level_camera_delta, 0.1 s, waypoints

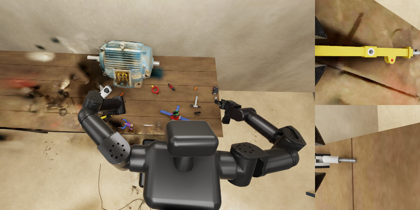R 521 1091 365, 5 82 56, -100 1 7, 41. L -447 1152 242, -52 84 -15, -33 -3 94, 40. Camera 1179, 0 96 29, 100 0 0

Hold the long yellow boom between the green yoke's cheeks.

R500499501501500501499 L497506498500500500460
